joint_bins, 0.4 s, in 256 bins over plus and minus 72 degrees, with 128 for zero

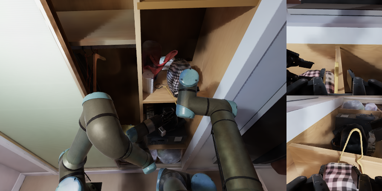R joints 77 -113 121 -130 -97 -18, 457 -300 1342, 48 -22 -85, 0 97 -26, 52. L joints 21 -56 124 -249 -81 -89, 393 -237 1265, 50 -87 0, 0 0 -100, 44. Camera -122 -42 1962, 69 0 -73, -3 -100 -2

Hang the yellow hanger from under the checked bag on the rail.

128 129 128 128 128 128 150 128 128 127 128 128 128 128
